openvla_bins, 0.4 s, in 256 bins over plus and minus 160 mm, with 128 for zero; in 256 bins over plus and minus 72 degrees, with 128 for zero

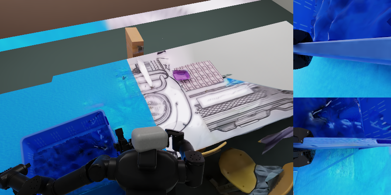R -236 361 1361, -39 13 91, 88 -23 41, 5. L -854 489 1255, -13 5 99, -88 45 -14, 5. Camera 1452, 1 -57 -82

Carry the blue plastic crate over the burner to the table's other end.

128 128 128 128 128 128 0 128 129 128 128 128 128 0
